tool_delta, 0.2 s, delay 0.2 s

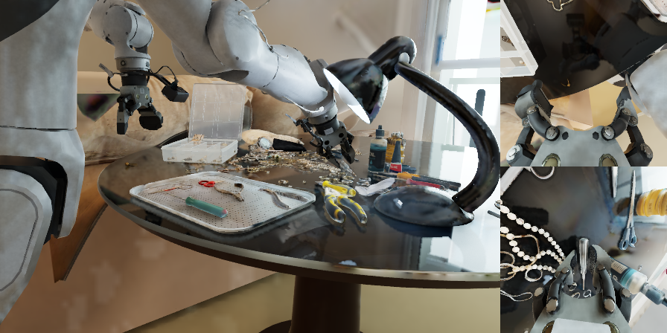R 245 181 890, 45 83 33, 88 -48 1, 23. L -271 103 836, 4 100 -5, -24 -4 -97, 120. Camera 198, 0 21 98, 100 -1 0

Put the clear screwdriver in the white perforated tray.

R502501507500500500499 L500500500500500500501
